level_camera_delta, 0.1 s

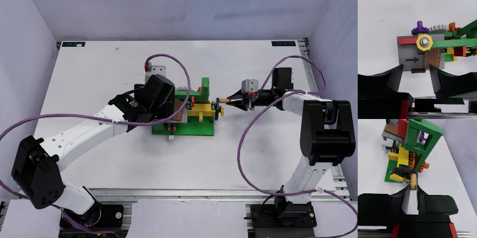R 163 840 537, -96 23 17, 9 -31 95, 16. L -88 778 476, 7 70 71, 100 -1 -10, 72. Camera 955, -2 88 48, 100 2 0

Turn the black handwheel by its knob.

R501519489493501499484 L500500500500500500501
